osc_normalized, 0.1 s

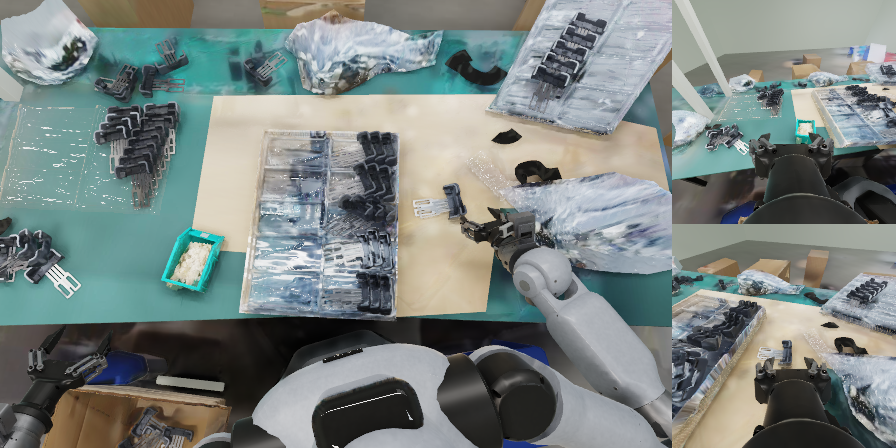R 341 -410 124, 67 -6 -74, -6 -100 4, 71. L 294 451 276, 75 -29 -60, -37 -93 -1, 90. Camera 107 11 1148, 28 -8 -96, -28 -96 0

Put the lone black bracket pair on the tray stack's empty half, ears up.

[0.030, 0.002, -0.065, 0.004, -0.007, -0.010, -0.56, 0.000, 0.000, 0.000, 0.000, 0.000, 0.000, -1.00]
